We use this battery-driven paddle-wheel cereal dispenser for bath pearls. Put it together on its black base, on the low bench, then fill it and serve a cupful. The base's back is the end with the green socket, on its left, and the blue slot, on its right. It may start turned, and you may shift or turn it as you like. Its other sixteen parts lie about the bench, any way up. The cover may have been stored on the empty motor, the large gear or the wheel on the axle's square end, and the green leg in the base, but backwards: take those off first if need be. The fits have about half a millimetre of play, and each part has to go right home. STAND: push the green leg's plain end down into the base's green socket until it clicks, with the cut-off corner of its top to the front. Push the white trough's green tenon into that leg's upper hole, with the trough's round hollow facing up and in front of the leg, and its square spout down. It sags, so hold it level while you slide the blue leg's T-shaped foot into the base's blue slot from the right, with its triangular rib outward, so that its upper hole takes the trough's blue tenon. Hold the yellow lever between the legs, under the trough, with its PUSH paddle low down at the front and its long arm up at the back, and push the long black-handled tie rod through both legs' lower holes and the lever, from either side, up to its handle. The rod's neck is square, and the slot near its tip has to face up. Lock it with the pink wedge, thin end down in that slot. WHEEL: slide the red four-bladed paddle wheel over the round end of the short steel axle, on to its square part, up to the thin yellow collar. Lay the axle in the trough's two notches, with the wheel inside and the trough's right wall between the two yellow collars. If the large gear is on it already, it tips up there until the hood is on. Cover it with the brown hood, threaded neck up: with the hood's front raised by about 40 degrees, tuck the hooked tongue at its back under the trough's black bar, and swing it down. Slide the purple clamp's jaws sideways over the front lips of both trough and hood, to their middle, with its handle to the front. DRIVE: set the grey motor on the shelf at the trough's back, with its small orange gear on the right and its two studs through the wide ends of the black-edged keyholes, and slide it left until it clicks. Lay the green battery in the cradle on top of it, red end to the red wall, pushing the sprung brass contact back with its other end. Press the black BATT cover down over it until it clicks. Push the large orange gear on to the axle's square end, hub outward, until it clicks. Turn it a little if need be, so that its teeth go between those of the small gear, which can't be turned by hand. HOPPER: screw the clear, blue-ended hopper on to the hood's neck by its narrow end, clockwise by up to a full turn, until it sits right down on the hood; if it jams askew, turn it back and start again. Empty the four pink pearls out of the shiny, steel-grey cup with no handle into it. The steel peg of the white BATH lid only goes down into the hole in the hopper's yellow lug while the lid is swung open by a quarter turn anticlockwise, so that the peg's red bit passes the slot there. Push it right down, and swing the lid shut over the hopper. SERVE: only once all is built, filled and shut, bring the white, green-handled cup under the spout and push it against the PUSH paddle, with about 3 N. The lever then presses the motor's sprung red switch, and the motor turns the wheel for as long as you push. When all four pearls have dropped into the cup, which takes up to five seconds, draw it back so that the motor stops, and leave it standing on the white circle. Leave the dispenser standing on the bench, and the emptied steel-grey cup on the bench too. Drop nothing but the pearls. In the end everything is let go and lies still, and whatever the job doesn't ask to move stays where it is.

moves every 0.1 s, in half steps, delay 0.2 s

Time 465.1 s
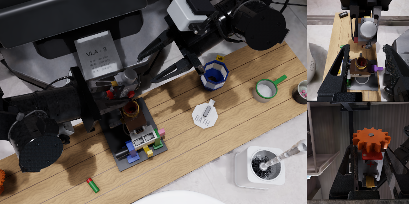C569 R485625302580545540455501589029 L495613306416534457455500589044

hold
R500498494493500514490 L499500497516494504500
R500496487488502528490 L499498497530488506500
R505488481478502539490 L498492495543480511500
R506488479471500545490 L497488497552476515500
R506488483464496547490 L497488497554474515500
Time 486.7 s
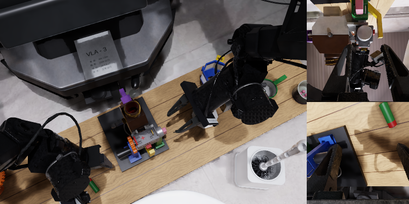C569 R464676272527596489406524477069 L509656295432565465542495409038

R480516478479446524500
R486518480485460518500
R493520485490476511500
R498518489494490506500
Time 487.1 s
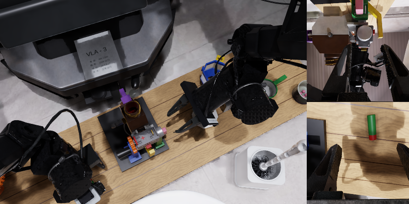C569 R460679268518597483420504440069 L509656295432565465542495409038

R501514492
R503508492
R500502494
R500500494
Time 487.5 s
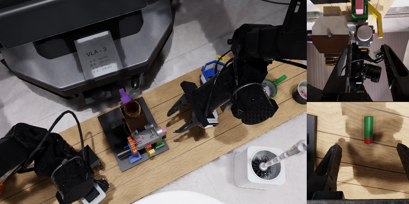C569 R459682267515597481425499434069 L509656295432565465542495409038

R500500494
R499500496
R501500496
hold
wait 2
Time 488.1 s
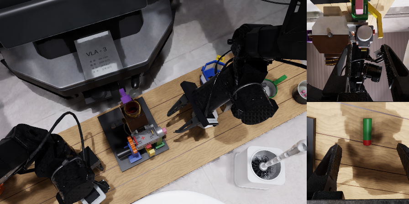C569 R459682267515597480425498434069 L509656295432565465542495409038

hold
R503516497500500500469
R505528493500500500469
R503534492500500500481
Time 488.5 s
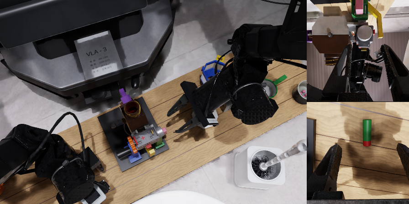C569 R460682266515597480425498434064 L509656295432565465542495409038

R502522494
R503516497
R503514497
R503516497
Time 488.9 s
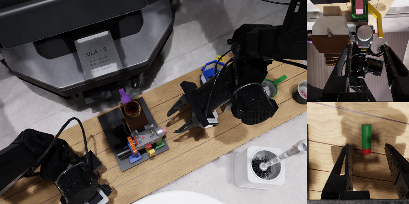C569 R460687265514597480425497434040 L509656295432565465542495409038

R503516497
R503510497
R503510499
R503514499
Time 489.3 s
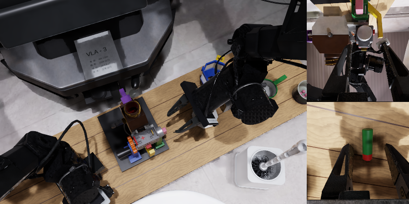C569 R460690265514597480425497434040 L509656295432565465542495409038

R502512501
R502506501502498501460
R502500501501498498460
R500500500501500498475
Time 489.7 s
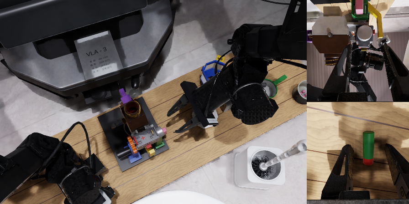C569 R461692264514597480425497434032 L509656295432565465542495409038

R500500500500500500488
R500500500502500501488
R499500502502500501488
hold
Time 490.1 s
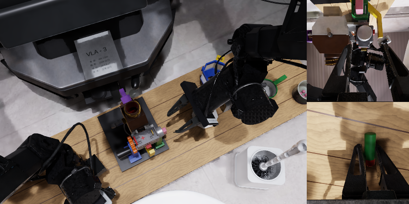C569 R461692264515597480425498434012 L509656295432565465542495409038

hold
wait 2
R501480503
R503460503
R504426501
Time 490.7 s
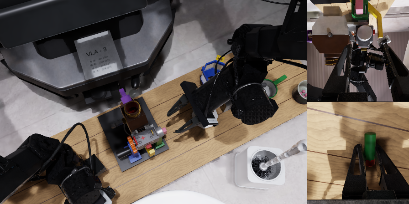C569 R461692264515597480425498434012 L509656295432565465542495409038

R504402501
R517388506500486500490
R528386512501474503490
R547408530502454505490
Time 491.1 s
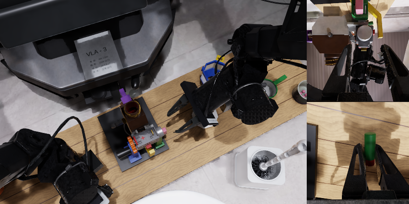C569 R461678265514597481426498433012 L509656295432565465542495409038

R559432538502440507490
R567448545502436505490
R564452546502436505490
R565450543501436504490
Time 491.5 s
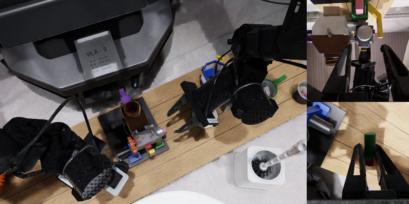C569 R469662271515598488453496412012 L509656295432565465542495409038

R566450541501436504490
R566448541499436504490
R566448541499436502490
R565454543499436502490
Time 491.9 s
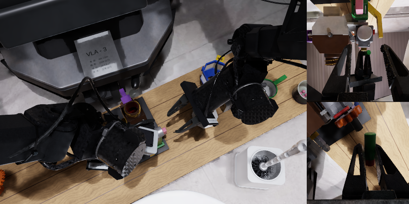C569 R480653280514599496498496400012 L509656295432565465542495409038

R564462540497436501490
R541512523498462499490
R516556508498488499490
R499556497
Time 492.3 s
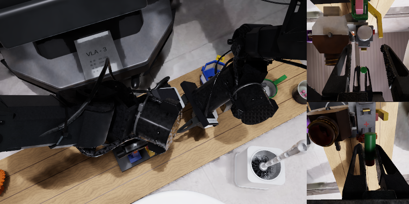C569 R491645287513599501541496409012 L509656295432565465542495409038

R493534502
R499514504
R503506499
hold
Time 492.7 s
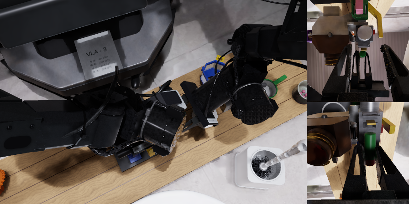C569 R492654287512599500544495410012 L509656295432565465542495409038

hold
hold
hold
hold
hold
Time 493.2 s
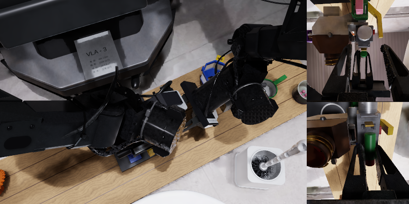C569 R493654287512599500543495410012 L509656295432565465542495409038

R500504500501500503490
R503506499501500504490
R503508499500500506490
R506506496498502506490
R503504497
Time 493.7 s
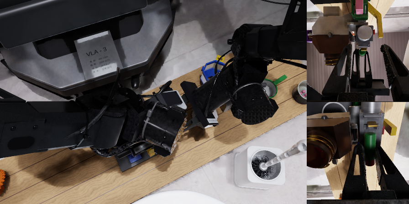C569 R492655288510599501545497411012 L509656295432565465542495409038

R503500497
hold
R503498497
R503498497
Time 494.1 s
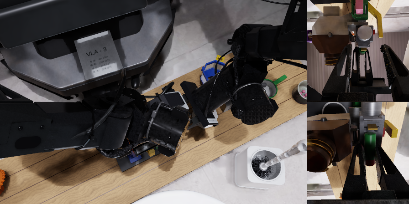C569 R492656288508600501544497410012 L509656295432565465542495409038

hold
hold
hold
R500502500500502500490
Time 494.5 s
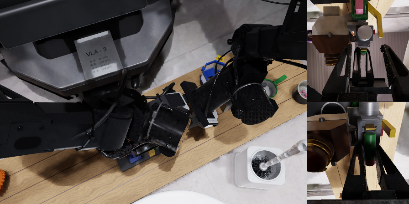C569 R493655287508600501544497410012 L509656295432565465542495409038

R500504500500504500490
R503504503
R507500505
R511498506500498500490
R511498506
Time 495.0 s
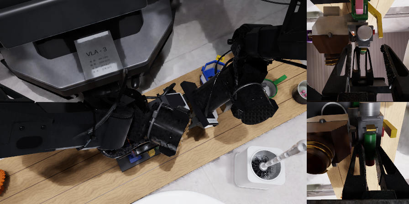C569 R493656288508600500542497409012 L509656295432565465542495409038

R512498509
R512498509
R509500505505498493490
R506504500507498486490
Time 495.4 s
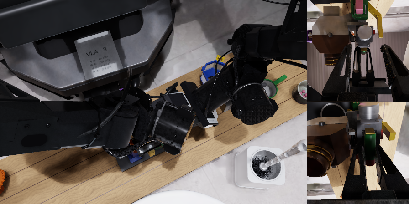C569 R494656288507600500543497410012 L509656295432565465542495409038

R501506498507500486490
R499506502507502488490
R499506502505502487490
R499508502505500487490
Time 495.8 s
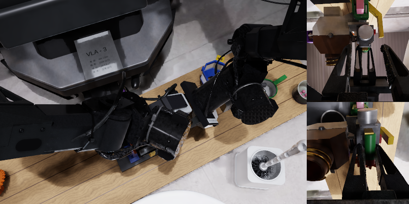C569 R495657287514599503543497410012 L509656295432565465542495409038

R497510503507500488490
R499508502507500488490
R497506501505500493490
R499504502
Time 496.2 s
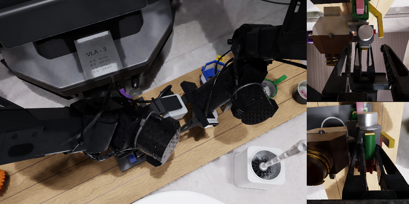C569 R496658288523597506542496409012 L509656295432565465542495409038

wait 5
R499500502
R498500499
R498500499500498500515
R500500500500500500515
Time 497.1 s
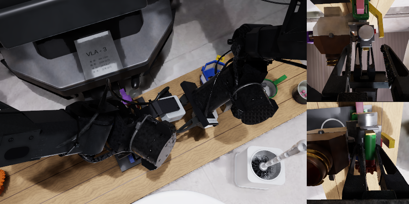C569 R495658288525597507542496409012 L509656295432565465542495409038

R498500499500500500513
R496498499
R496498499
hold
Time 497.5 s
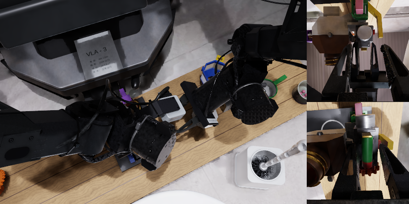C569 R496658288526596508542496409026 L509656295432565465542495409038

hold
R498486499
R495472502
R490448498
R488430493
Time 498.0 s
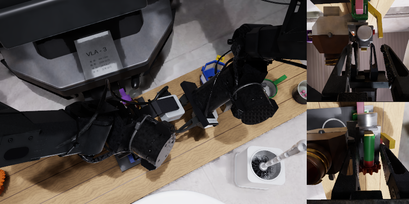C569 R495657288525597508543497410026 L509656295432565465542495409038

R495450492
R499478496
hold
hold
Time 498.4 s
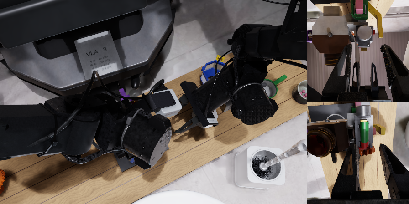C569 R493648286526596508542496410026 L509656295432565465542495409038

hold
hold
R478506486501508503505 L516484510505494493527
R453512466502516505505 L532466518510490489527
R458510468502514505500 L527466514507494492516
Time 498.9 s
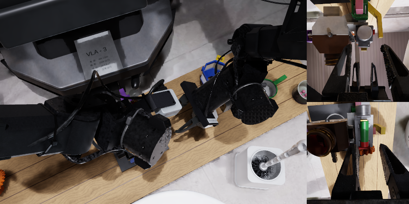C569 R493648287525596508542497409027 L510656296433565465542496410043

R459508462501516504509 L532464512505492491539
R452510463502518505509 L540462519511490487537
R435518455504520508505 L547450523512488485523
R454512462502516505500 L536460513506490489505
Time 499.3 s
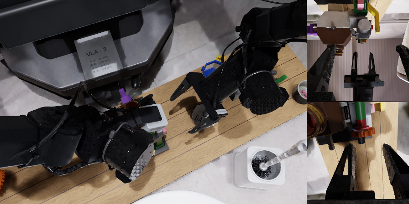C569 R484650281522597507533500406036 L514649299438571467546498411087

R455510465501516504508 L528472512505492491500
R448512462502518505509 L525480513507494492500
R435516455502520507505 L526474511505494491500
R453510464501516504500 L521480506502494494500
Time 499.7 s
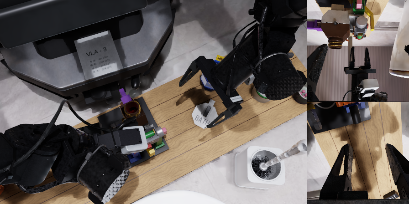C569 R474653275518598507522503403044 L520642302445577467551500414100

R455510467501516504508 L512490502
R448512462502520505508 L506500502
R434516453502522507505 L503502503
R453510464499516504500 L503502503
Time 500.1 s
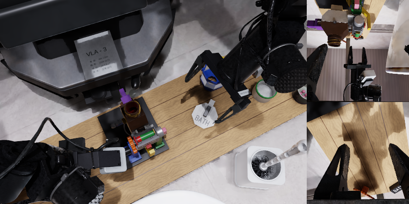C569 R464656268515599507511505401051 L523639302449579467553499415100

R453512466499516504509
R448514462501518504509
R434516453500522506505
R453510464499518504500
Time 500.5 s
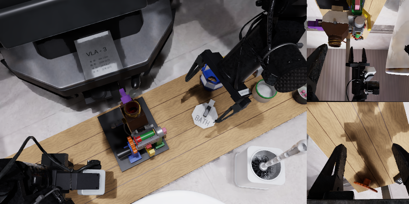C569 R454659262512599506499506400059 L523640303449579467553499415100

R453512466499518504508
R447514464499518504508
R433518457500522506505
R452512468499516504500
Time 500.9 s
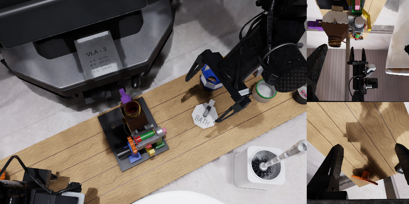C569 R444662255509599505487506401067 L523640303449579467553499415100

R453512464499516504500
R449512458499518504500
R437516450498522506500
R455512460497516503500
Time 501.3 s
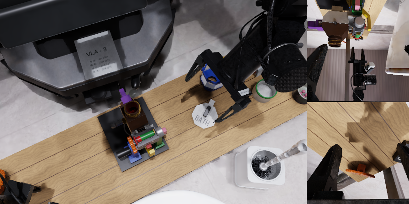C569 R434664249507600505475506403069 L523640303449579467553499415100

R454512462497516503500
R447514458497520503500
R437516452496522505500
R452512463496516505500
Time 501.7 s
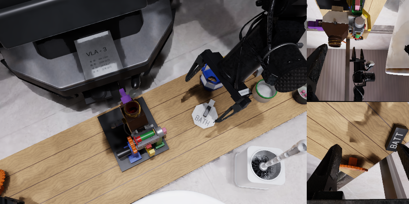C569 R424667243504600503463505407069 L523640303449579467553499415100

R462522469497512503500
R470530472497510501500
R470534472497510501500
R475526474496510501500
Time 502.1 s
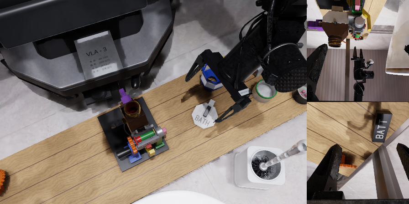C569 R414671237502600502454503411069 L523640303449579467553499415100

R483520477496508501500
R489512483
R498512489
R503512492
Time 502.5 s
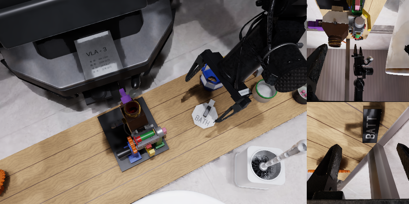C569 R410676234500600501449501414069 L523640303449579467553499415101

R505514493
R505514493
R505514493
R505512491
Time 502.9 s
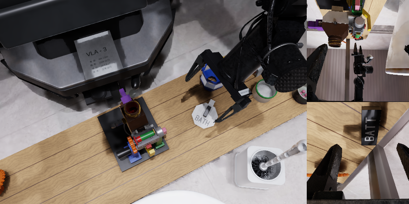C569 R409679234500600501448501414069 L523640303449579467553499415101

R505510493
R505504491
R505500493
R505498491
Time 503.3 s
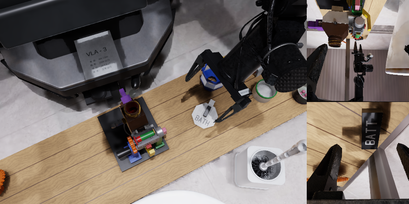C569 R409681234500600501448501414069 L523640303449579467553499415101

R503498492
R503498492
R503498492
R503498492
R501500496
hold
